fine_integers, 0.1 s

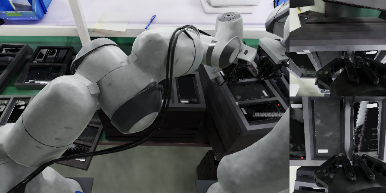R 485 -519 367, -7 23 -97, 99 17 -3, 15. L 461 -379 368, 5 -35 -93, 99 14 0, 15. Camera -123 -5 991, 62 1 -79, 2 -100 0
48470,-51929,36656,-18939,-22419,-1992,1505,46139,-37926,36828,18625,21526,-3433,1497

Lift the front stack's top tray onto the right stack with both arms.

48885,-51855,36530,-19098,-22622,-2032,4167,46547,-37926,36096,18349,21626,-3483,4167
